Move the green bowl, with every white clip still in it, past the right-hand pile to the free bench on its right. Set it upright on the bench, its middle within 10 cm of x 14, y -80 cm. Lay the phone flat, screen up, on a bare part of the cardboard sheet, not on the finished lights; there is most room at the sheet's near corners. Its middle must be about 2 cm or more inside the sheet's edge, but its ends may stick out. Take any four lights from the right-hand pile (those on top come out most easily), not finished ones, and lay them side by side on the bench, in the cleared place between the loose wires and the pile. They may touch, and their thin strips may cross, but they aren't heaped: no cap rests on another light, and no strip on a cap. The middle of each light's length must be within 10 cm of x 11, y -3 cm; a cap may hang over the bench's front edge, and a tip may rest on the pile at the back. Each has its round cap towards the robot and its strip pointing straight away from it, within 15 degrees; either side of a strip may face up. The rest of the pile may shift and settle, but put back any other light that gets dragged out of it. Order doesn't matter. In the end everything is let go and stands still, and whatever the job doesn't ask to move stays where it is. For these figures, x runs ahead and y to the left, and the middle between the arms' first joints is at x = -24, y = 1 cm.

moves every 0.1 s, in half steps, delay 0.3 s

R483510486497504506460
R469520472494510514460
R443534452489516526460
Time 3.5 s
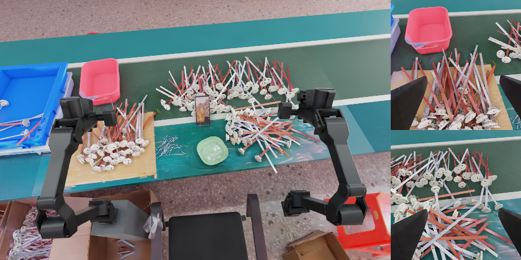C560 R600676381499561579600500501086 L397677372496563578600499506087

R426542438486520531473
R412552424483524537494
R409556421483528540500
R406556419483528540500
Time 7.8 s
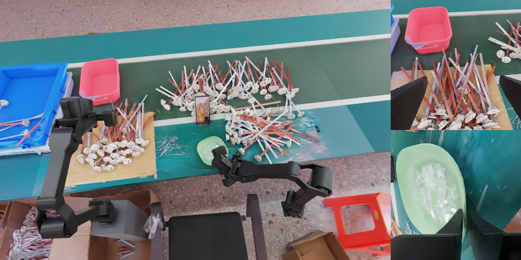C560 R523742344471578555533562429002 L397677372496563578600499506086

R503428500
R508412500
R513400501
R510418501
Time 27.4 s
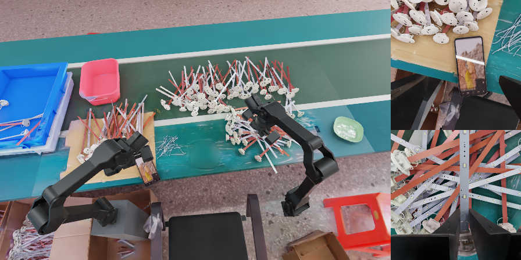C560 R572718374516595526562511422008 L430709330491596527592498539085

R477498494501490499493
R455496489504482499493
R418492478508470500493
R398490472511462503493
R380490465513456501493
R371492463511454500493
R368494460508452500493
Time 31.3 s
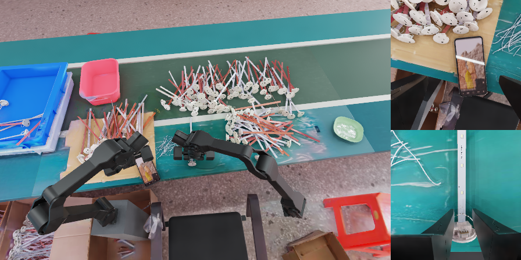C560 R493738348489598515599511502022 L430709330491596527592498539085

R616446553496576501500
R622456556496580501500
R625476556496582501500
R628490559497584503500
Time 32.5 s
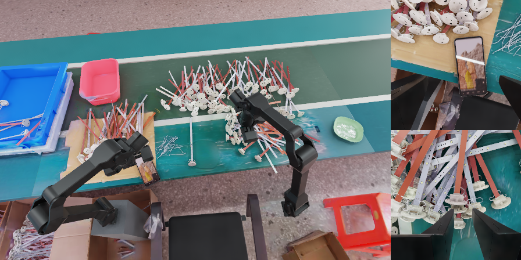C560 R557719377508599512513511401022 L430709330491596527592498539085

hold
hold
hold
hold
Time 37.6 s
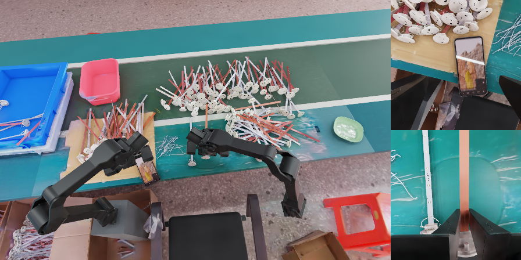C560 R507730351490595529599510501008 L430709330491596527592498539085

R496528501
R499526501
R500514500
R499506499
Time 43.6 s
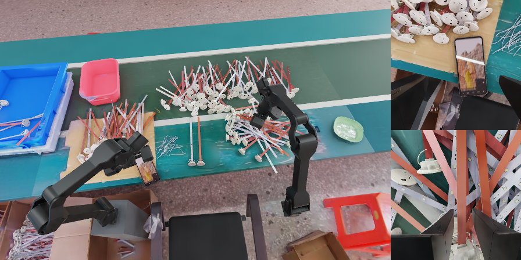C560 R579732401500599512452510413022 L430709330491596527592498539085

R500500500500500500493
R500500500500500500493
R500500500500500500493
hold
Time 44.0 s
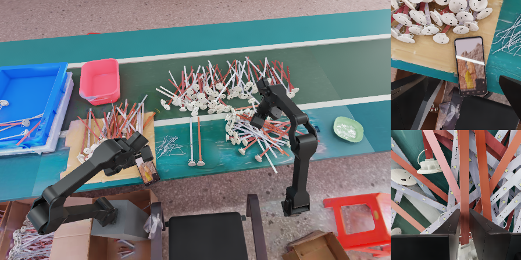C560 R579732401500599512452510413008 L430709330491596527592498539085

hold
R500480500507500493493
R503458500511502486493
R503442500508504469493
R504438499504506456493
R504450496501506459493
R503464494501504467493
R504482499501502484493
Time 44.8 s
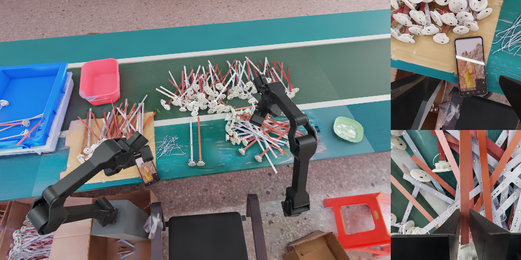C560 R580723402514597517453522414008 L430709330491596527592498539085

R500494500
hold
hold
hold
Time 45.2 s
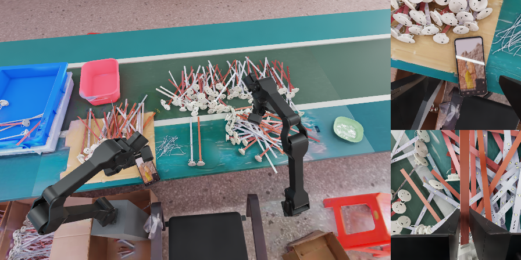C560 R580717401532593517456531416008 L430709330491596527592498539085

hold
R489500492497486497493
R477498483494472494493
R456496468490448490493
R445492459487432487493
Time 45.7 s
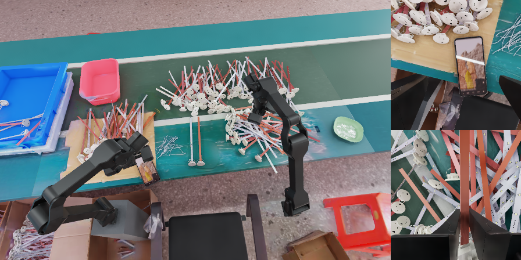C560 R580717401532593517457530415008 L430709330491596527592498539085

R435494452483420486493
R432494452482416485493
R422496445490414487493
R412496441499414490493
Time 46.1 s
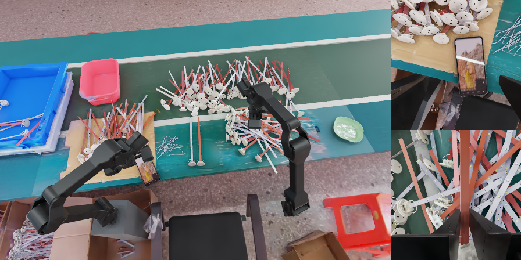C560 R571716394531593522494525403008 L430709330491596527592498539085

R405502440503412494493
R405504440503412494493
R406510438503414494493
R406518436503414494493
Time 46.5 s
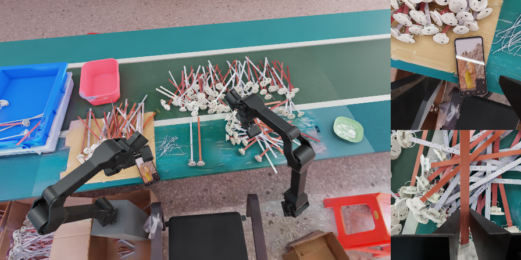C560 R555716383521592533552518416008 L430709330491596527592498539085

R401534427494422494493
R398546419487430493493
R405560417484436493493
R408568420486434494493
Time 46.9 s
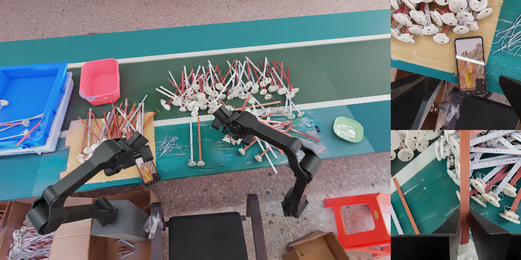C560 R536718370501591540591516461008 L430709330491596527592498539085

R437578449479460496493
R464584476472486497493
R487564496479500499493
R494540497489500500493
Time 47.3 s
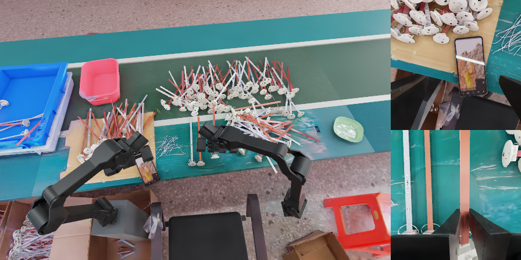C560 R518730355489595528599510503008 L430709330491596527592498539085

R496526499
R499524499
R500514500
R500506500
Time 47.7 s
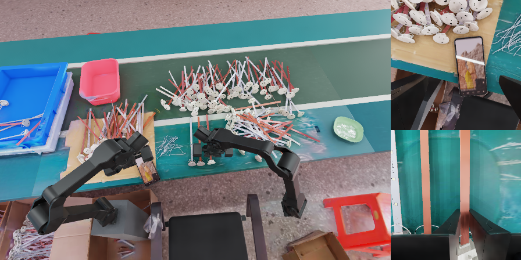C560 R515742353490598516599510504008 L430709330491596527592498539085

hold
hold
R500500500500500500514
R500500500500500500514
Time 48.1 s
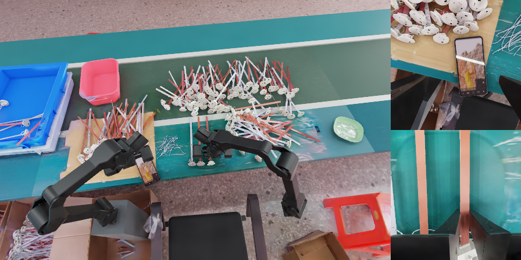C560 R515744353490598515599510504008 L430709330491596527592498539085

R500500500500500500514
hold
hold
hold
hold
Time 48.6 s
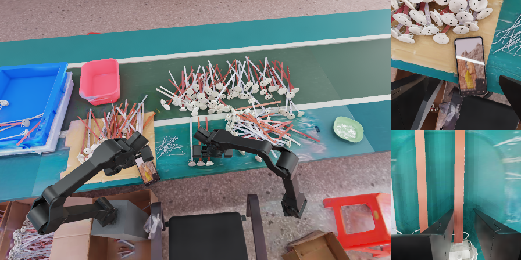C560 R515744353490598515599510504022 L430709330491596527592498539085

hold
R504478496
R508454494
R518424507500514503500
R531410520499530504500
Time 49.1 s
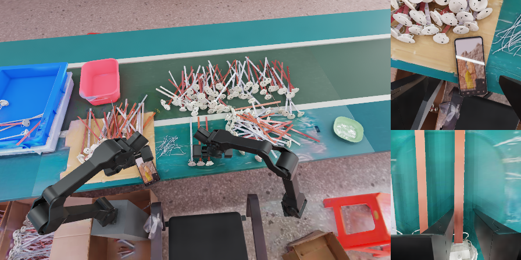C560 R515744353490598515599510504022 L430709330491596527592498539085

R548414545497558509500
R558424560497578511500
R566440573496586513500
R567450575494586511500
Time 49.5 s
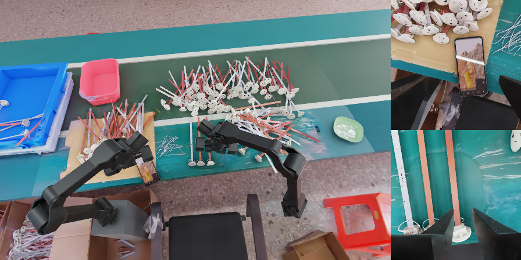C560 R519729355490598516599512489022 L430709330491596527592498539085

R564466575494586511500
R563480570496584513500
R561490572496584513500
R563496573496586513500
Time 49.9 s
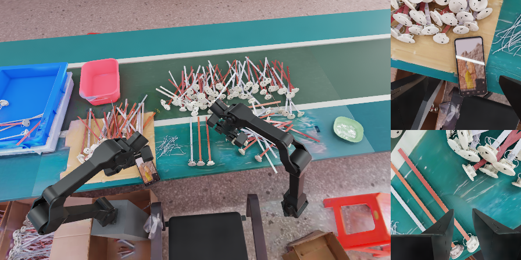C560 R532718370493598519575517436022 L430709330491596527592498539085

R564496575497586511500
R564496575497586511500
R556496566497576511500
R550496558497568511500
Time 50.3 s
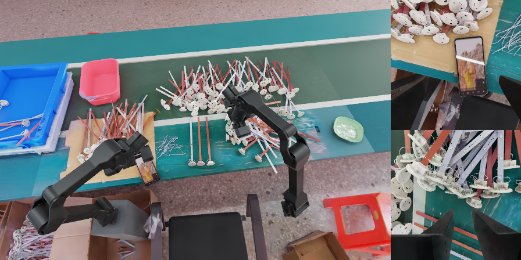C560 R544716385497598519524519405022 L430709330491596527592498539085

R534496539497548509500
R523496525497532506500
R510498513499514501500
R504500504
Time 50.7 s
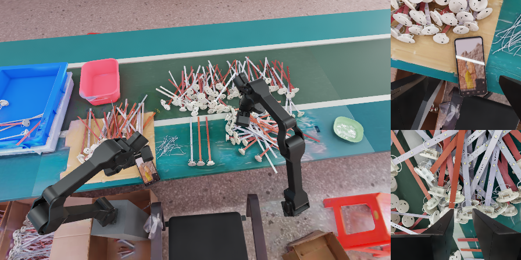C560 R555716398501598518473518405022 L430709330491596527592498539085

hold
hold
hold
hold
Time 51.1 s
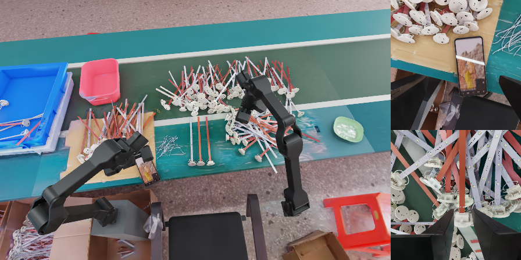C560 R557715400501598517463517408022 L430709330491596527592498539085

R501518501499500499500
R503538503494500497500
R501550504494500497500
R501548504494500497500
R501540504
R501534504
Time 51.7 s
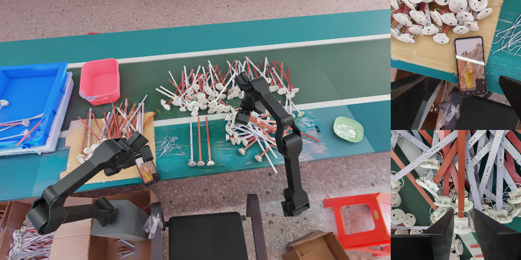C560 R557720400502599515464515408022 L430709330491596527592498539085

R501530504
R500528506
R500516503
R500506500
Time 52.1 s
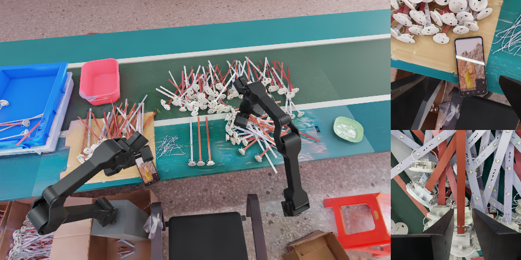C560 R558728401503599513464514408022 L430709330491596527592498539085

hold
hold
hold
R500500500500500500479
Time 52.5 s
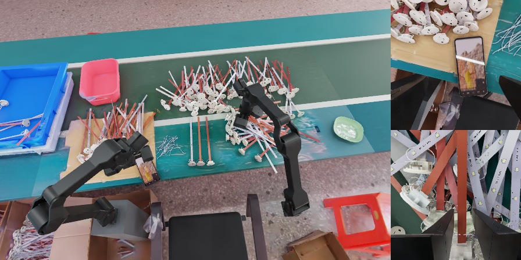C560 R558731402503599513464514408022 L430709330491596527592498539085

R500502500500500500479
R500500500500500500492
R500500500500500500493
R500500500500500500493
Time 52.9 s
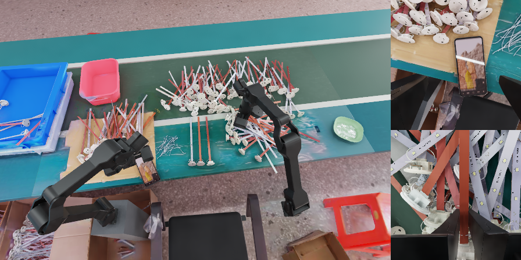C560 R558731402503599513464514408008 L430709330491596527592498539085

R500500500500500500493
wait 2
R493480501504500510493
R486460503507500518493
R466456512509500517493
R449464517507500510493
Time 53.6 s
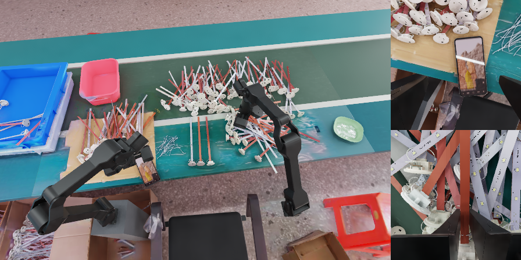C560 R558731402503599514464514408008 L430709330491596527592498539085

R458464514514504494493
R476462510523510480493
R492468506522510477493
R497476503518508482493
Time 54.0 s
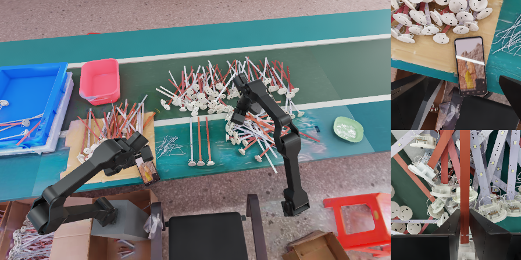C560 R551723404494598520462516409008 L430709330491596527592498539085

R501488501508506491493
R501496501
hold
hold
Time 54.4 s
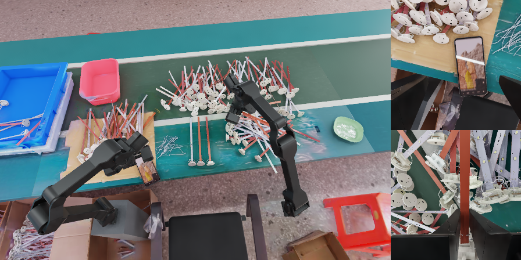C560 R549717405508594532461533414008 L430709330491596527592498539085

hold
R500498492499488493493
R497496483496474484493
R493496468493456473493
R490494459490444468493
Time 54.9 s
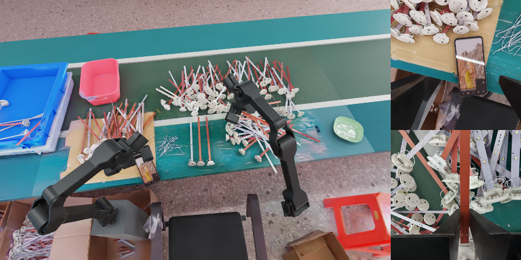C560 R549717405509594532461533414008 L430709330491596527592498539085

R487494453487434462493
R487494451486430458493
R481496445493426465493
R476498439496422473493
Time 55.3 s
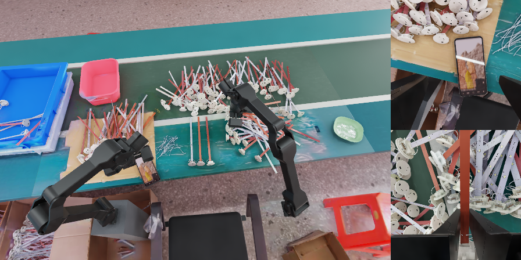C560 R547716399516594531496532405008 L430709330491596527592498539085

R470500437501418484493
R466500435504416490493
R461506437506416494493
R461512434503416494493
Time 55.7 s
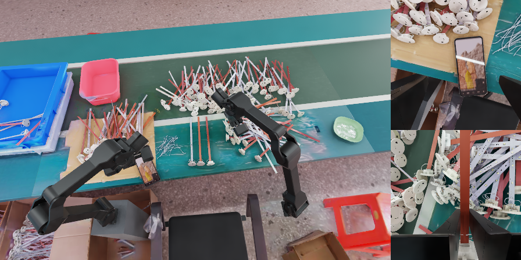C560 R543716387518592536551522417008 L430709330491596527592498539085

R457534418496418493493
R454552401489422492493
R456574400483430492493
R458582408480434492493
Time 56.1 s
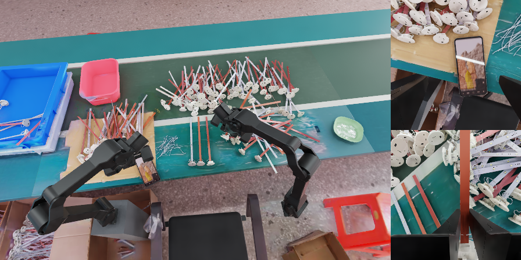C560 R536717373498591542589520460008 L430709330491596527592498539085

R471584446476460496493
R481580476473486499493
R491556497482500502493
R496536499492500500493
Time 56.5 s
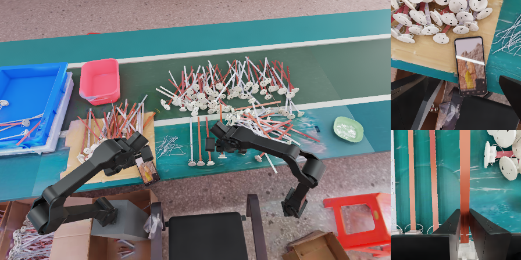C560 R527731355486595527599514503008 L430709330491596527592498539085

R497524500
R500524500
R500514500
R500506500
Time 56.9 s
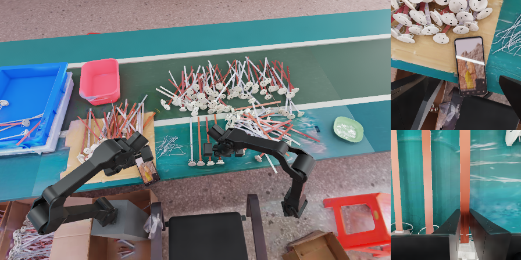C560 R526742353485598516599514504008 L430709330491596527592498539085

hold
hold
hold
hold
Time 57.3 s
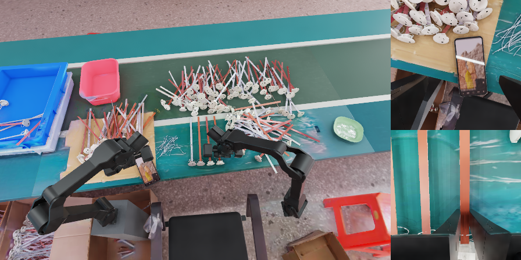C560 R526744354485598516599514504008 L430709330491596527592498539085

R501502499500500500514
R501502499500500500514
R501502499499500499513
hold
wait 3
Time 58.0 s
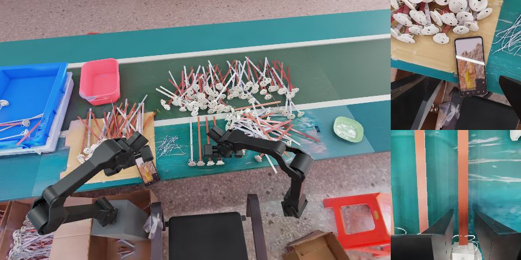C560 R526744353486598516599514504021 L430709330491596527592498539085

hold
R503478497
R504456493
R497422483506500500500
R491402475510500499500
R471390463523502494500
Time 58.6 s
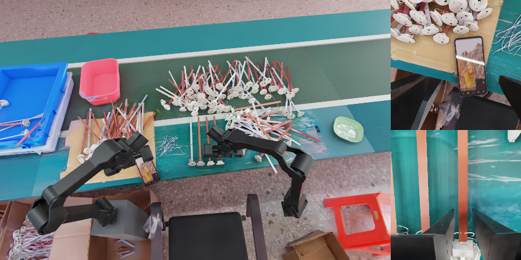C560 R526742353486598515599514504020 L430709330491596527592498539085

R457390455531502491500
R452402455532502493500
R460414463528502494500
R472440475518502496500
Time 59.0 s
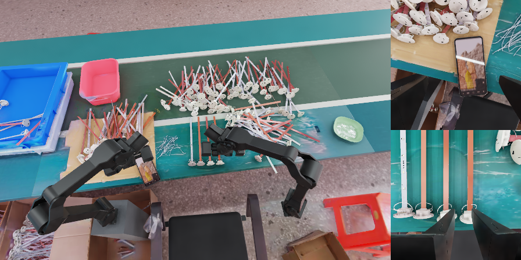C560 R522723347488596526599511505020 L430709330491596527592498539085

R480460483511502497500
R493484493506502497500
R497496497
hold
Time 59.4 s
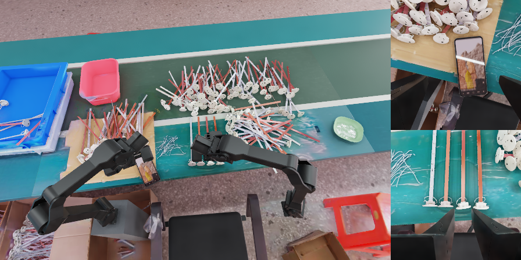C560 R515707341492590542600506506020 L430709330491596527592498539085

hold
hold
hold
hold
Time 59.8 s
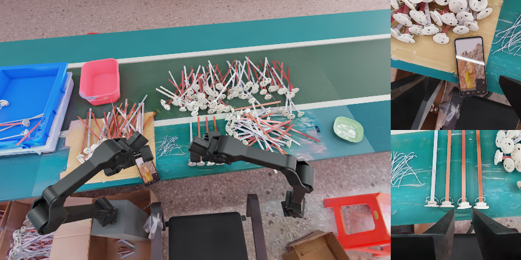C560 R514706340493590543600505506020 L430709330491596527592498539085

hold
hold
hold
hold
